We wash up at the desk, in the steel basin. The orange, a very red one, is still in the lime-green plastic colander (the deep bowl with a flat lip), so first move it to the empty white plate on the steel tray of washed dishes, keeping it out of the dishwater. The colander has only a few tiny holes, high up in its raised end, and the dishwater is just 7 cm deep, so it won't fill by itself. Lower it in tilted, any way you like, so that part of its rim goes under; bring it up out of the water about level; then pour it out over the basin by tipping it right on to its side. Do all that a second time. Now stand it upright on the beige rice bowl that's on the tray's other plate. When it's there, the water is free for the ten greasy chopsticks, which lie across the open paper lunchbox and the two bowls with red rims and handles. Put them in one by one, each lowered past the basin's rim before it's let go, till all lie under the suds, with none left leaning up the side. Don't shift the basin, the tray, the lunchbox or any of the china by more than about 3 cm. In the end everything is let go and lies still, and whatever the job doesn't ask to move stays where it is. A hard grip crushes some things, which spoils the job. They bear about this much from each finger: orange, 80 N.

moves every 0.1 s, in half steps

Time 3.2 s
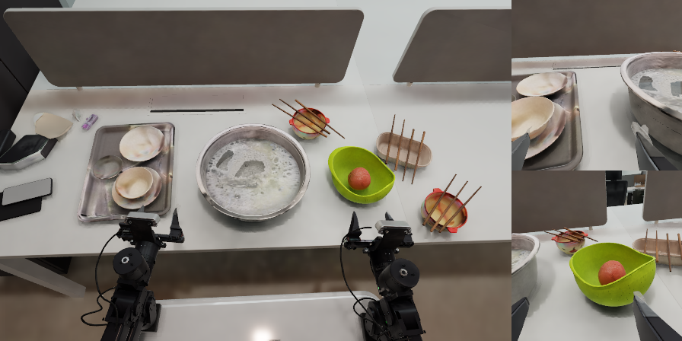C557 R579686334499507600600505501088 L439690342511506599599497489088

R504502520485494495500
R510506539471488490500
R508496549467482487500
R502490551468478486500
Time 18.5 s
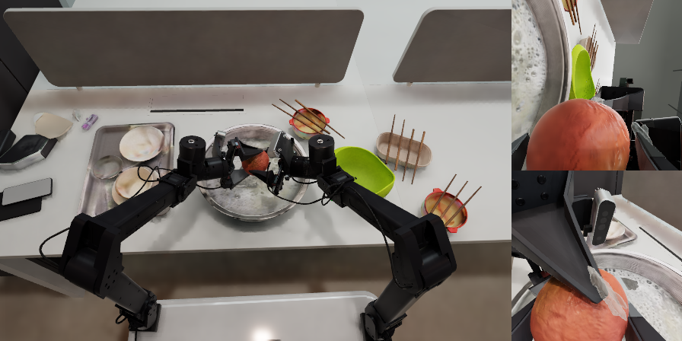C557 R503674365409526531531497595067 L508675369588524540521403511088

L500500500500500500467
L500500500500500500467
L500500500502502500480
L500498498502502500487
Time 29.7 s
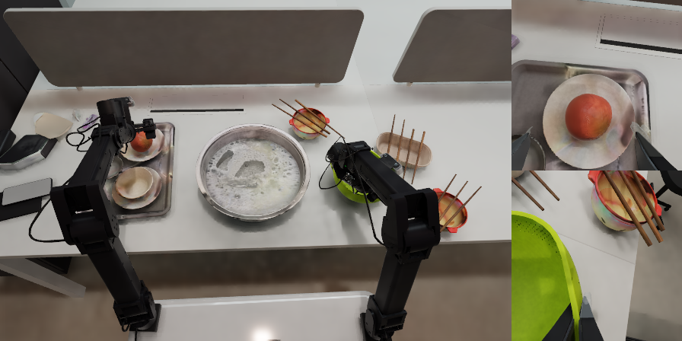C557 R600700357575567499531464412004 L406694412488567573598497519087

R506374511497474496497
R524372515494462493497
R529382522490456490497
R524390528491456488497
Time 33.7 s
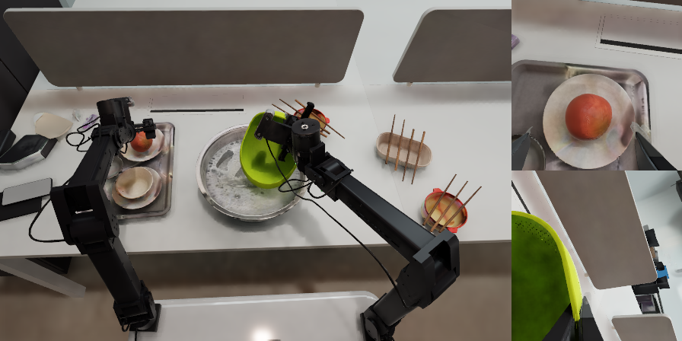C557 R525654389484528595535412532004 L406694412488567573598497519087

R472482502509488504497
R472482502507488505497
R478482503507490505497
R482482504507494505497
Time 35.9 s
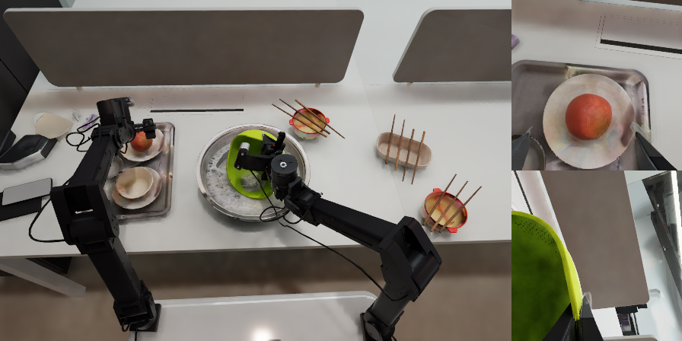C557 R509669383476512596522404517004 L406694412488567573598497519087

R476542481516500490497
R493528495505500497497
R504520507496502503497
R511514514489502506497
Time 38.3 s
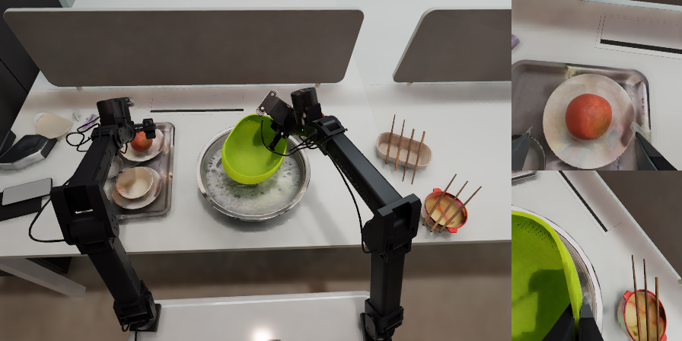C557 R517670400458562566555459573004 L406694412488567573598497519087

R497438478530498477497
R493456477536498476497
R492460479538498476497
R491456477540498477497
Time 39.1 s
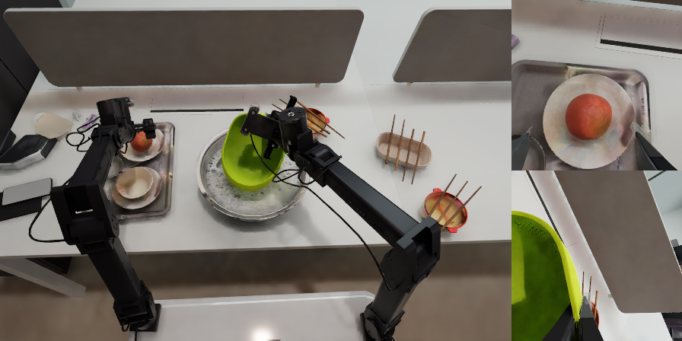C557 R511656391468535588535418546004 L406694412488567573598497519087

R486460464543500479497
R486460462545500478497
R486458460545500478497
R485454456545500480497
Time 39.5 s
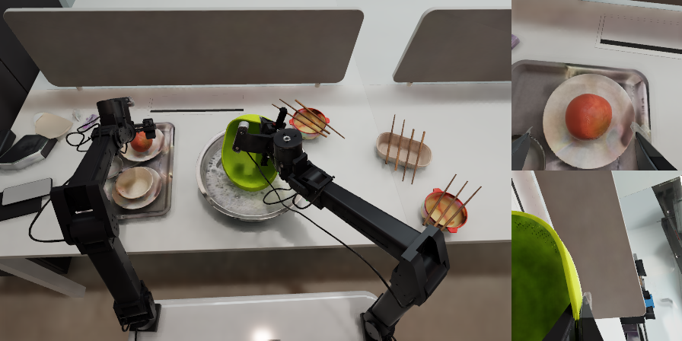C557 R507651384469516594523405523004 L406694412488567573598497519087

R485454456543500481497
R484458454543502481497
R486462454545502480497
R489470455545500480497
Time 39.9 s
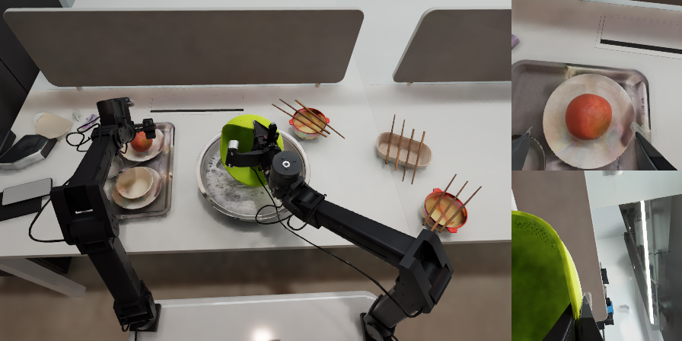C557 R503646376469494595511401497004 L406694412488567573598497519087

R491472459543500481497
R497478474528502488497
R495484478530502488497
R496496480534502485497
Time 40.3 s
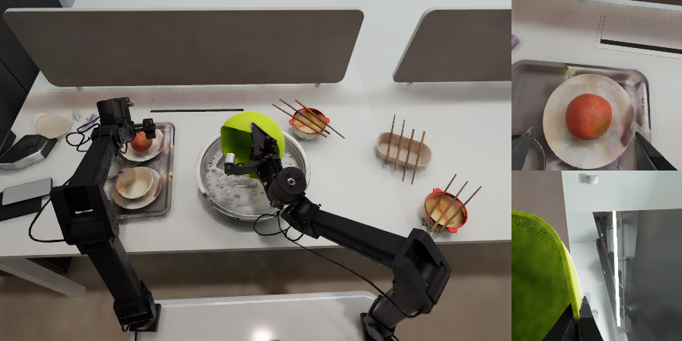C557 R503641371468479592504402479004 L406694412488568573598497519087

R494504483526500486497
R492500483524498487497
R494500483524498489497
R492508483524498487497
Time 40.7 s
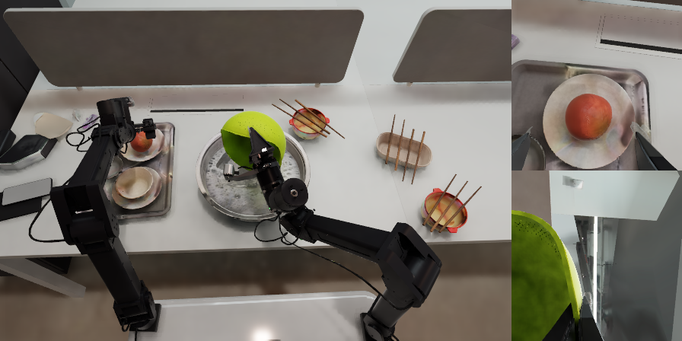C557 R501643369465466587496407462004 L406694412488568573598497519087

R493506487516498490497
R495504487516500490497
R495508487520500490497
R493512487518498490497
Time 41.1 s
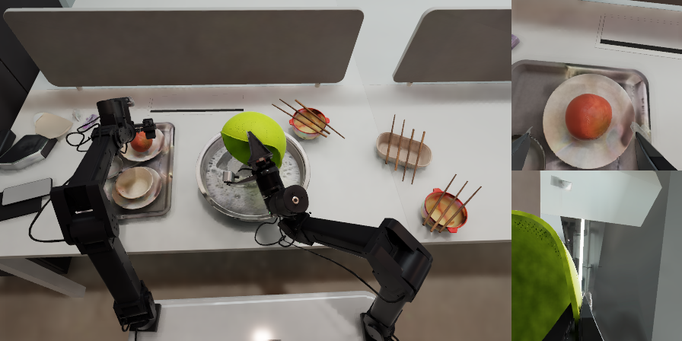C557 R500644367463458583492412452004 L406694412488568573598497519087

R496506493513498493497
R499500496505500497497
hold
R500504500
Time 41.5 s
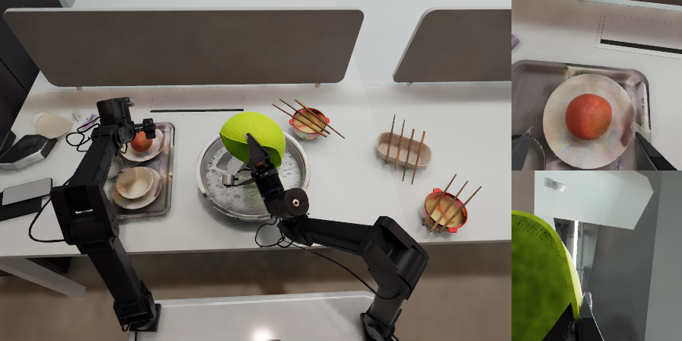C557 R500643366462456581492414449004 L406694412488568573598497519087

R502504502
R502504500
R500504500
hold
hold
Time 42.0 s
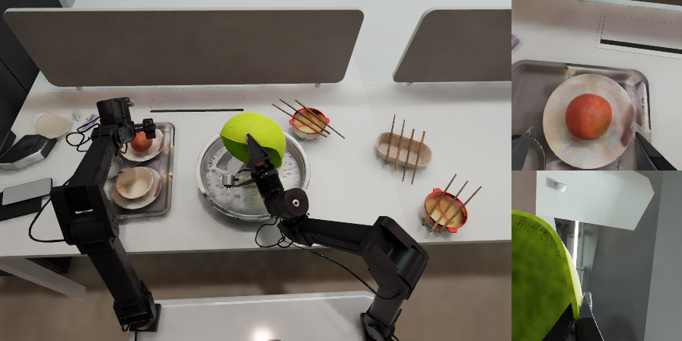C557 R500644366461456581491414449004 L406694412488568573598497519087

hold
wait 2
R504510509485500505497
R506522519470502512497
R509536525461504518497
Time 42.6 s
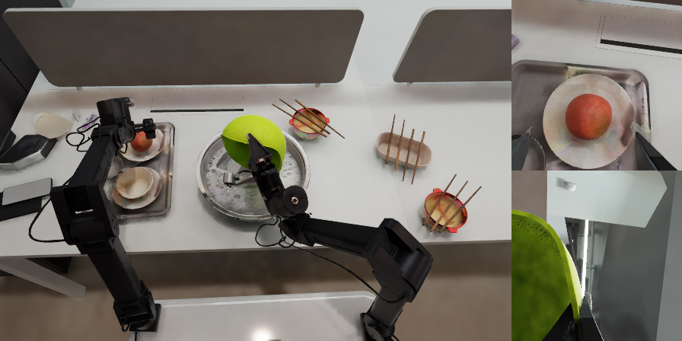C557 R501647368464464586493409459004 L406694412488568573598497519087

R507542525457504521497
R507548525458504523497
R510554529460506523497
R513564534462506522497
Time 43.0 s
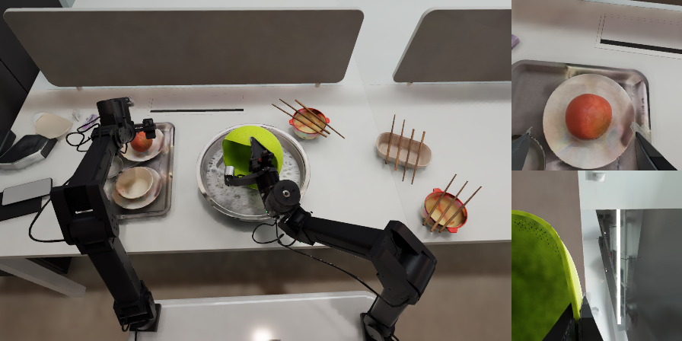C557 R502656372470483594503401483004 L406694412488568573598497519087

R516566538464506522497
R518572539466508521497
R516574538465508520497
R515562532471506518497
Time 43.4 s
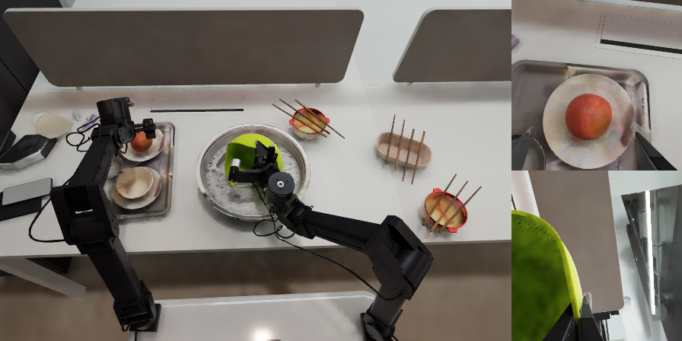C557 R506669378475501597513401504004 L406694412488568573598497519087

R512548528477504517497
R507532523482502514497
R504522520484500512497
R504518518484500512497
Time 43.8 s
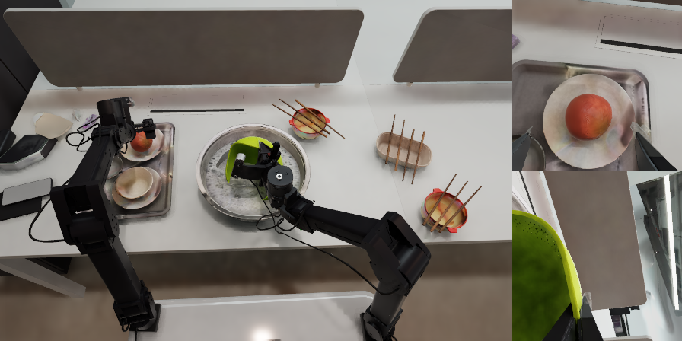C557 R508675382476510597520403515004 L406694412488568573598497519087

R506518517486500511497
R508520521482500512497
R509524525477500515497
R515528534469500519497
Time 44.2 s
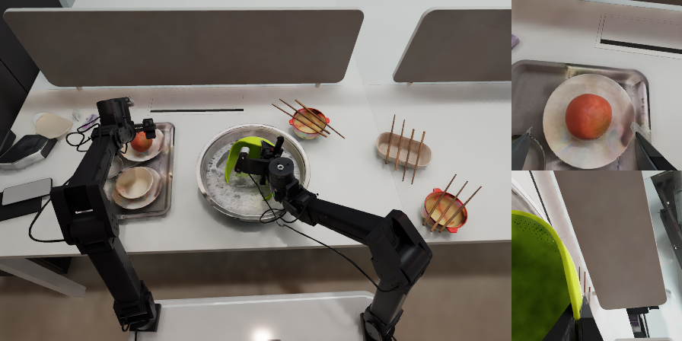C557 R510677386475520595527407526004 L406694412488568573598497519087

R516532538462500522497
R518538537458500525497
R515542534458500525497
R512546530458500523497
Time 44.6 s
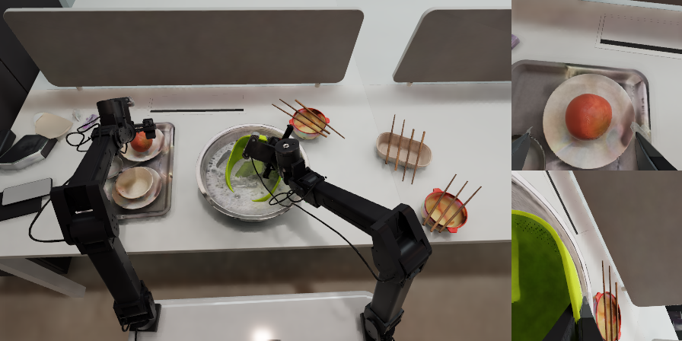C557 R514683393471538588539421547004 L406694412488568573598497519087

R512546526458500523497
R511546522458500525497
R508548521456500526497
R506552517456500524497
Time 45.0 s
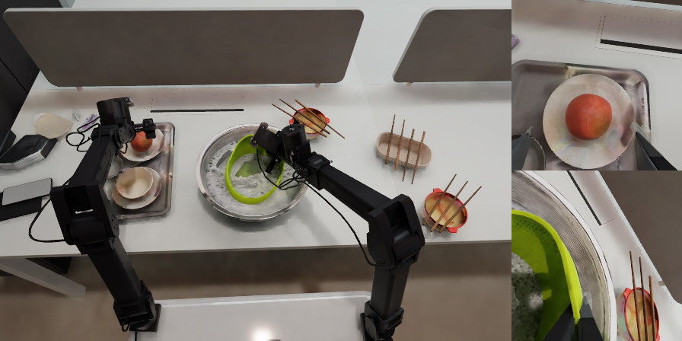C557 R516690397465554576548441565004 L406694412488568573598497519087

R505552513456500524497
R502522508460500523497
R500488502464500522497
R498434498479500515497
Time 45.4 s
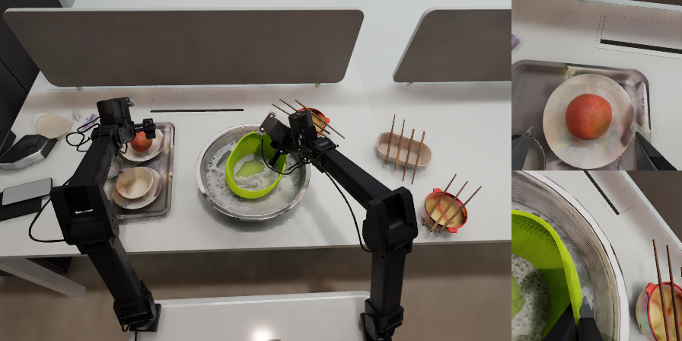C557 R518690400458564564555462574004 L406694412488568573598497519087

R497402495487500507497
R493392487500498498497
R493396485509498492497
R492426481521498483497
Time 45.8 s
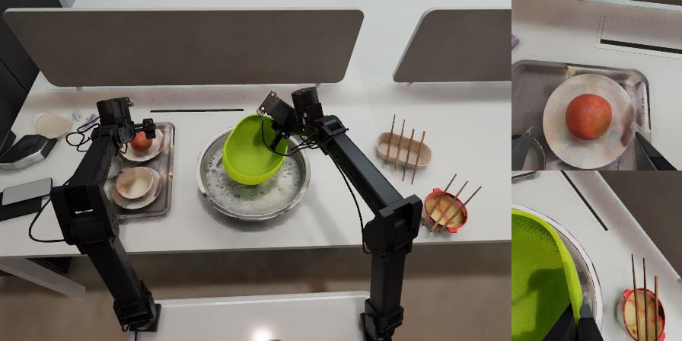C557 R517672400457563564555461574004 L406694412488568573598497519087

R492442483530498479497
R490454484536500478497
R491456486541500479497
R488452482543500481497
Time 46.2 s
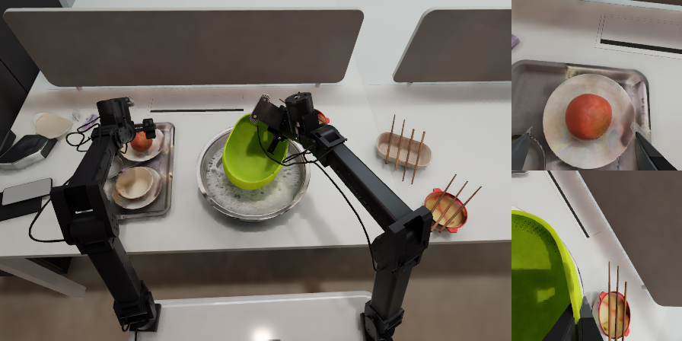C557 R515663395465553577545437563004 L406694412488568573598497519087

R486448481543498481497
R483450477545500480497
R483454475545500480497
R482456471545500480497
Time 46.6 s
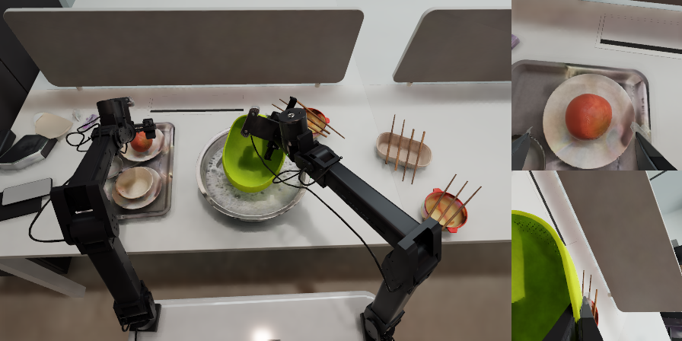C557 R512657391468538587535420548004 L406694412488568573598497519087

R483456469543500483497
R483454467543500483497
R480454463545500482497
R482452461545500482497
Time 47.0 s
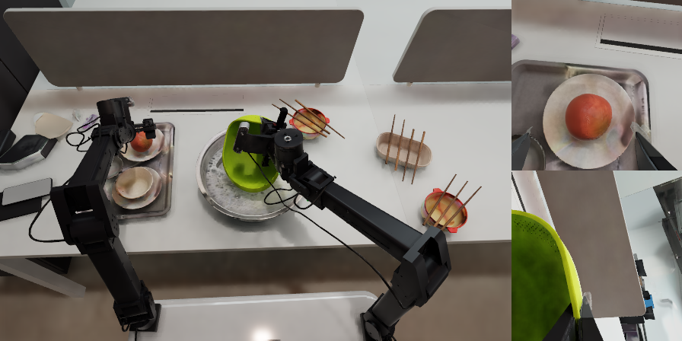C557 R508652384469519593523406527004 L406694412488568573598497519087

R481452459546502484497
R483454457546502484497
R482458455546502484497
R485464458546500484497
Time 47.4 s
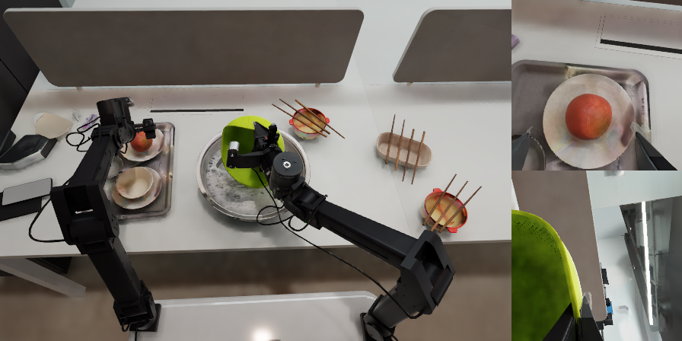C557 R504646375469495595509400498004 L406694412488568573598497519087

R486468462544500485497
R493476477531502491497
R494484481531500491497
R492496481532500487497
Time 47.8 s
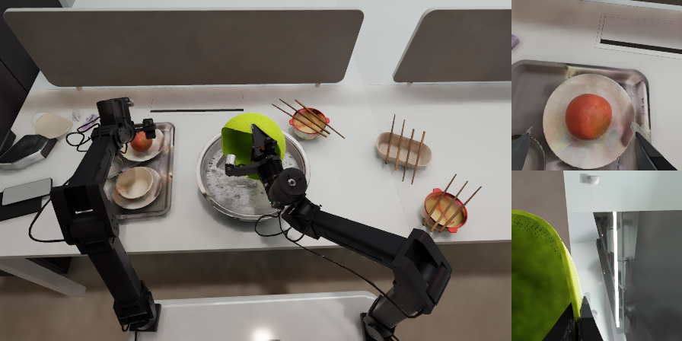C557 R503643371467478592501403477004 L406694412488568573598497519087

R491498486526500488497
R490496484525498491497
R493498485525498493497
R490504484525498491497
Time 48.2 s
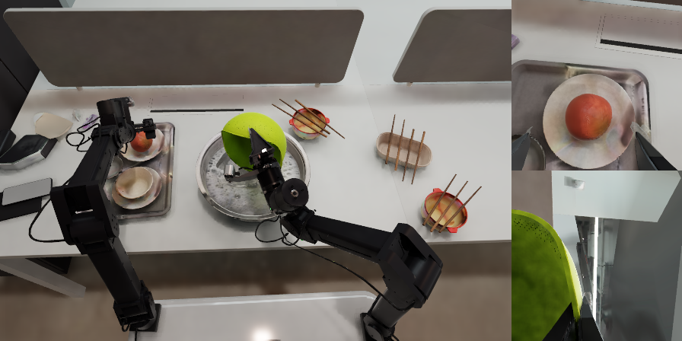C557 R502643368464467587495407463004 L406694412488568573598497519087

R494502489517498494497
R494500489517498494497
R493504487521498494497
R492508489519500492497
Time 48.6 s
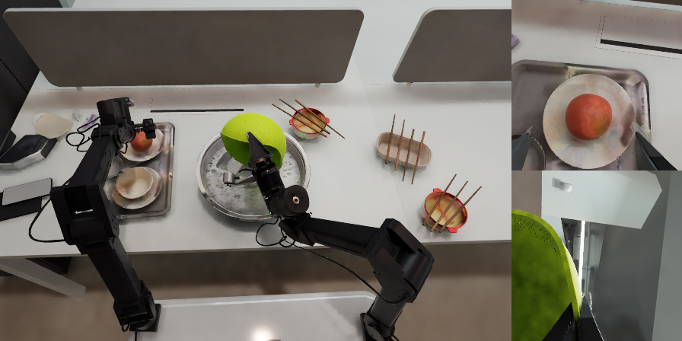C557 R500644366462459583491412453004 L406694412488568573598497519087

R494502493511500496497
R499498496506500499497
hold
hold
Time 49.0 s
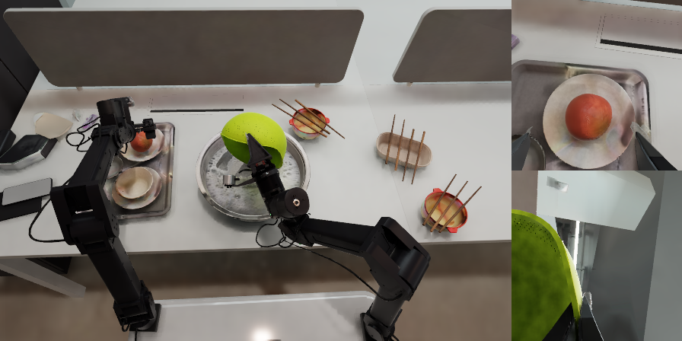C557 R500644366462457582490414450004 L406694412488568573598497519087

hold
hold
hold
hold
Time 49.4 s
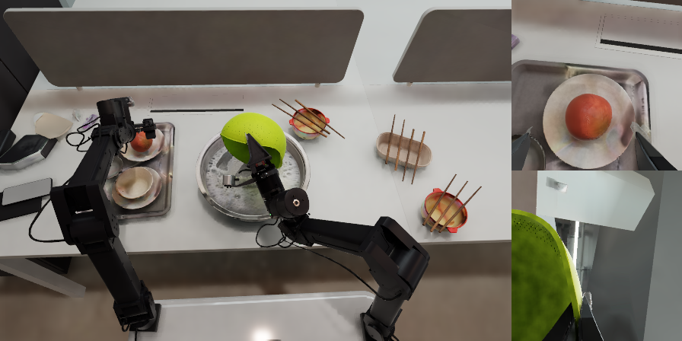C557 R500644366461456581490414449004 L406694412488568573598497519087

hold
hold
R501494506487502507497 L500500500500500500460
R501488512472502514497 L500500500500500500460
R504482518461504518497 L524490489498506502470
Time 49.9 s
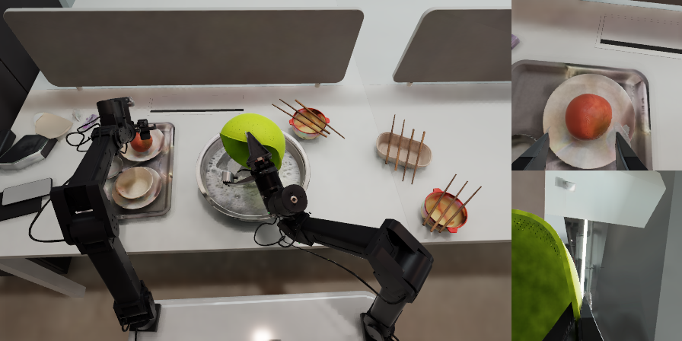C557 R500643367464463586493410458004 L406694412488568573598497519051

R505482515459504521497 L548480478496514503489
R506496517459506519497 L563470470496518501500
R506504519457506519497 L567468470496520501500
R509510525457506521497 L564474466494520501500
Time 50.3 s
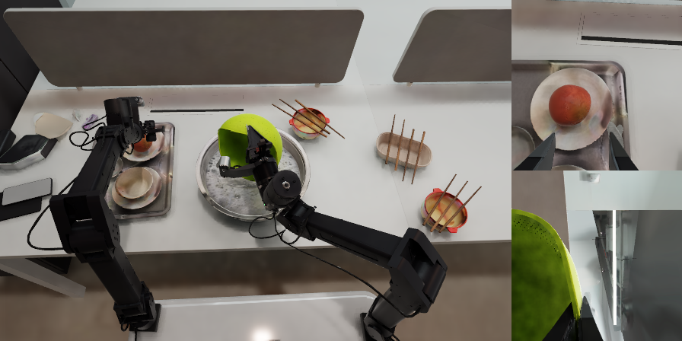C557 R500642370469479593501402478004 L415689408494569573599498511044

R514510526460506523497 L564476466494520501500
R519516531460506523497 L564474466494520501500
R521520534460506523497 L564474466494520501500
R523522534460508523497 L566474466494520501500
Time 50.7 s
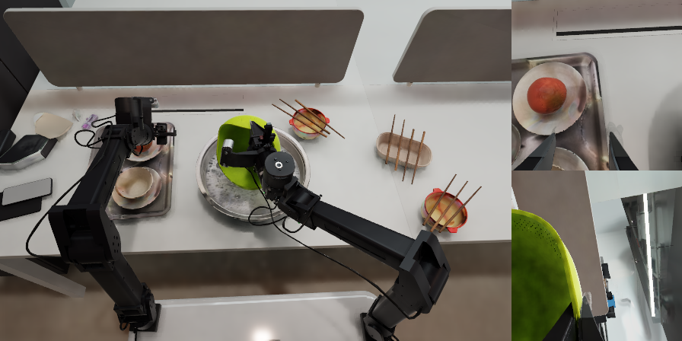C557 R502645375473499596513401502004 L427684402501571570600499499044

R521526532462506522497 L564472466494520501500
R519534531460506523497 L565470468494520501500
R516538529460506523497 L562470466494520501500
R518532527460506523497 L564470466494520501500
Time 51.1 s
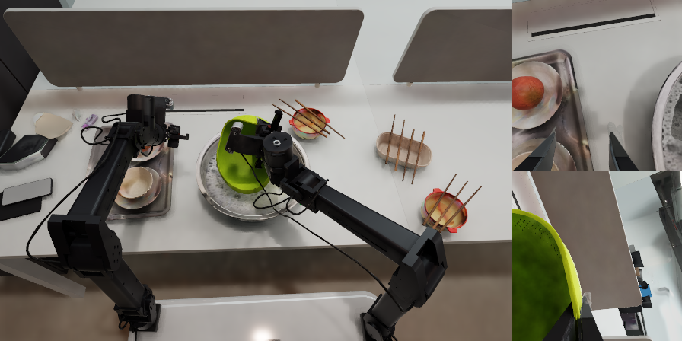C557 R506650382476521595528408527004 L441679395510574567599500485044

R519528525460506525497 L564470466496520501500
R517530521460506525497 L564470466496520499500
R519534521462506524497 L562470466494520499500
R518538517462506524497 L562470465494520501500
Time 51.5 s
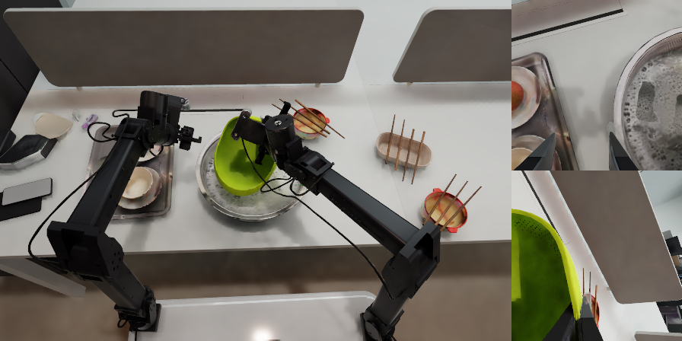C557 R509655386474539589541421546004 L453673390518576563596500473044

R515536513462506524497 L564472464494520501500
R512536510462508524497 L562474465494520501500
R512538508462508524497 L560474465494520501500
R508526500475506516497 L536486478496512501500
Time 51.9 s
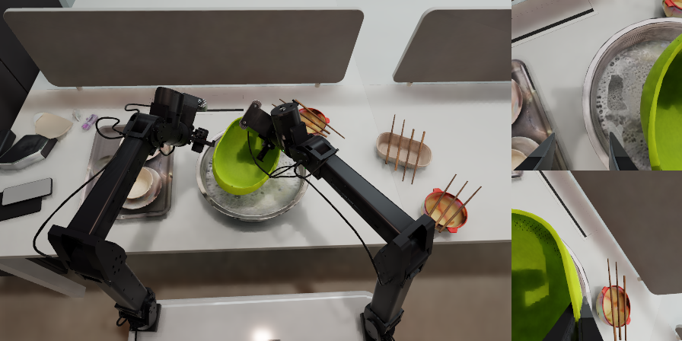C557 R511662389471553580553439559004 L465667384524577559593500462044

R505524497475504516497 L533490481494512501500
R504524499475504517497 L533490481494510501500
R504520499479504517497 L529490484496510501500
R508522498480506512497 L523494485496508501500
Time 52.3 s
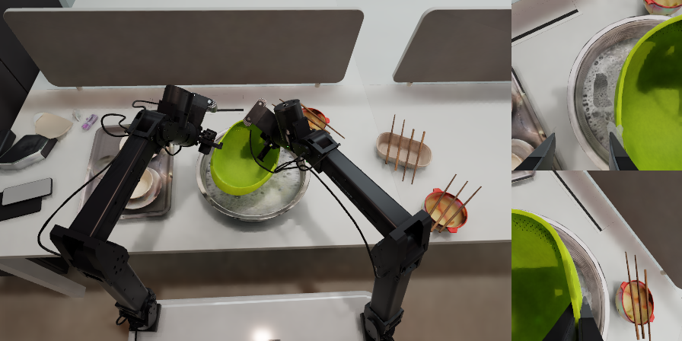C557 R512666389467560573558451566004 L470665381527578556590499457044

R504516497482506512497 L522496487496508501500
R501514496486504511497 L520496490496506501500
R501514496486504509497 L520496490496506501500
R503512495488502509497 L516496490496506501500
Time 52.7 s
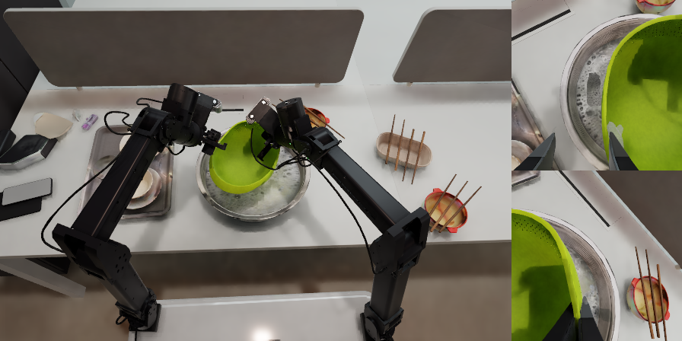C557 R512668389465564569562460568004 L473664379529579554589499454044

R503514495488502509497 L516498490498506500500
R504508497491502506497 L511500494
R501508496495504503497 L513500493
R501506496 L513498493498504500500
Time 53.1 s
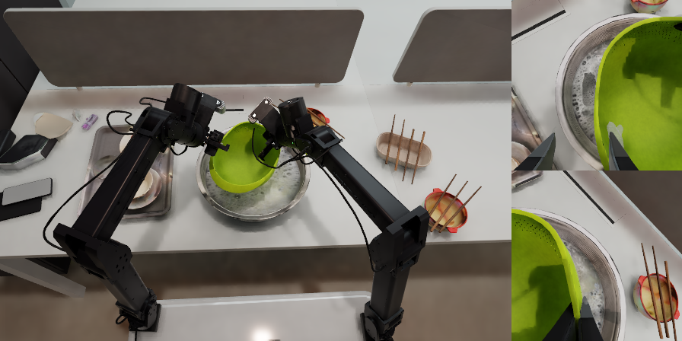C557 R512670389463565566564466569004 L476663378530579553588499452044

L513496493
R502498498 L507500496
R502498498 L504502497
hold
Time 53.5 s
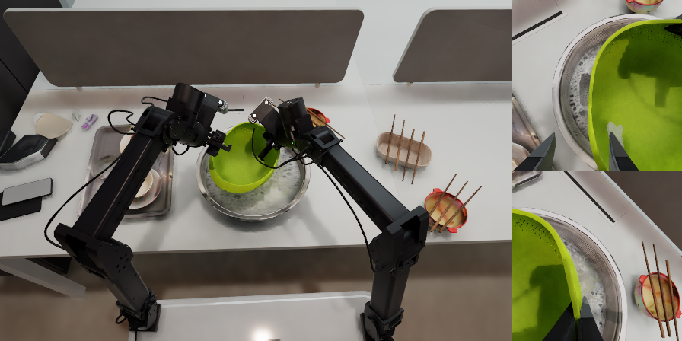C557 R512670389464566566564466569004 L477662377531579553587499451044

hold
L502504500
hold
hold
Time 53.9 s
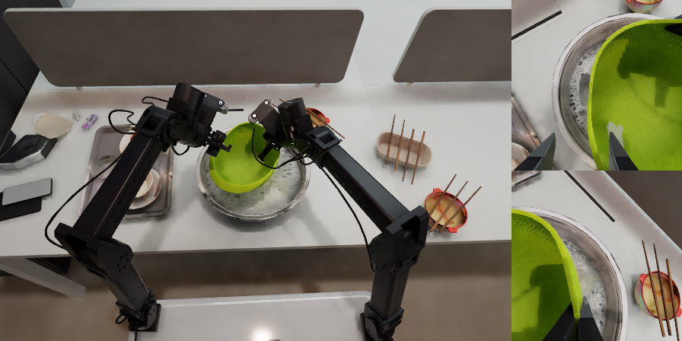C557 R513670389464566566565467569004 L477662377531579553587499451044

hold
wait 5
L508520511497500505500
L515538521494498509500
L512532518495498507500
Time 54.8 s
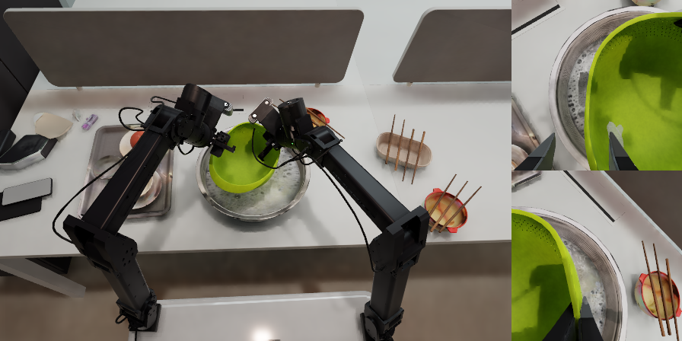C557 R513670389464566566565467569004 L479667379528582550587501451044

L510526516499496504500
L508522517
L509522514500498500500
L505522513
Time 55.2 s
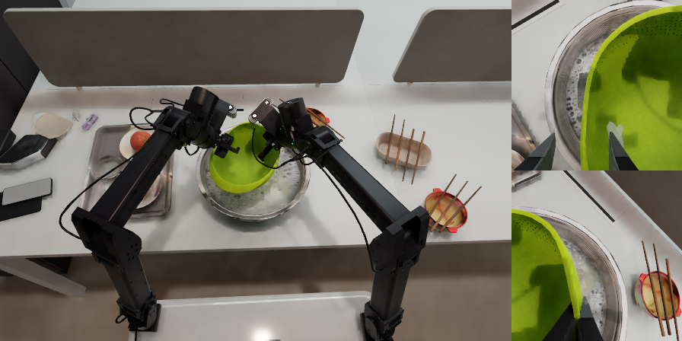C557 R513670389464566566565467569004 L480671381526583550587502452044

L505518515
L505518513
L504516511
L504514509
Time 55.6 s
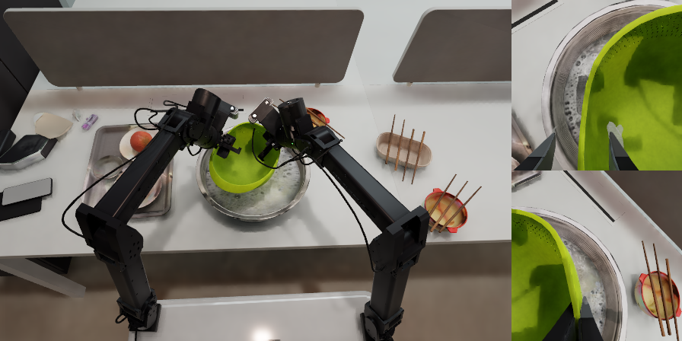C557 R513670389464566566565467569004 L481674383526583550588502452044

L502514512
L502510508
L502510508
L502512508
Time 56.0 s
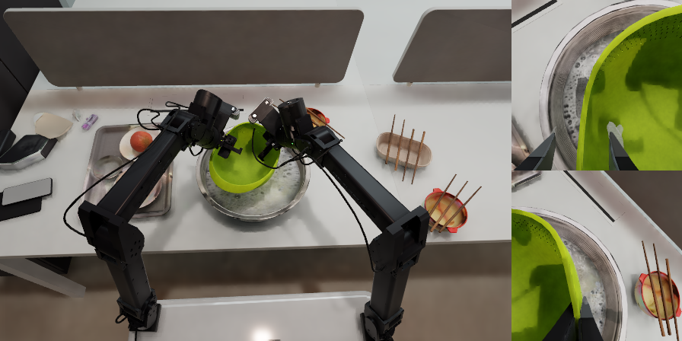C557 R513670389464566566565467569004 L481676384526583550588502452044

L502512508
L501506504
hold
hold
hold
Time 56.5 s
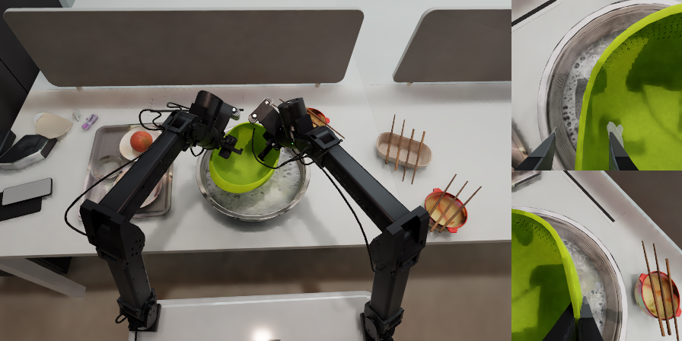C557 R513670389464566566565467569004 L482677385526583550588502452044

L498502502500498500460
L500500502500498500460
L500500502500500500470
L500500502500500500490
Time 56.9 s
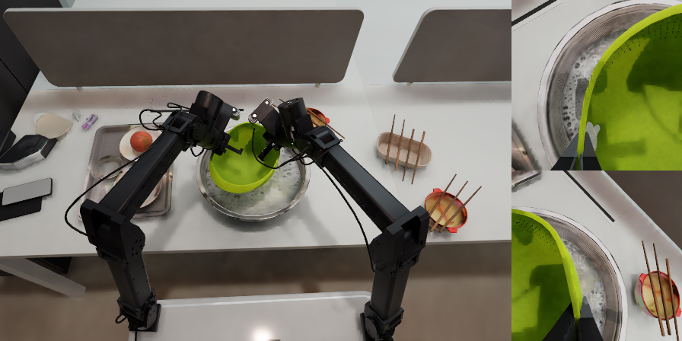C557 R513670389464566566565467569004 L482678385526583550588502452004

hold
hold
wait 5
R498500500500498500523
R498500500500498500523
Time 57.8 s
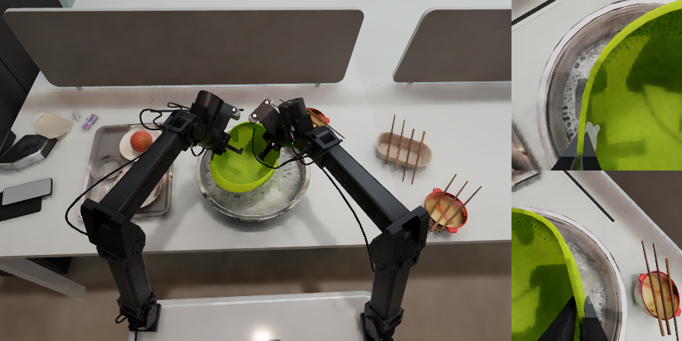C557 R513670389464566566565467569016 L482678385525583550588502452004

R500500498500498500517
R502500500
hold
hold
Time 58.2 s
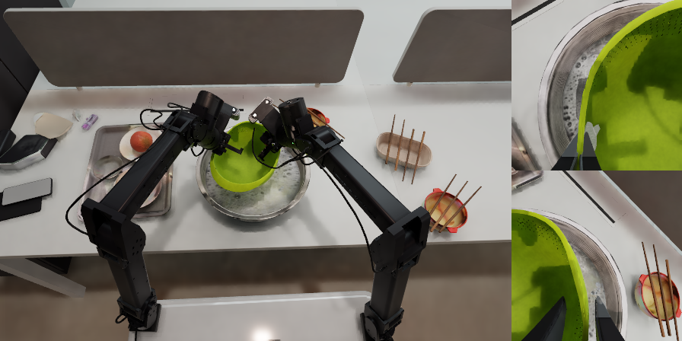C557 R512669388463565566565467569026 L481678385525583550588502453004

hold
R511482483
R520460467
R532446457498504500500 L473498498502496498497
R537450453498506500500 L444500497504492497497
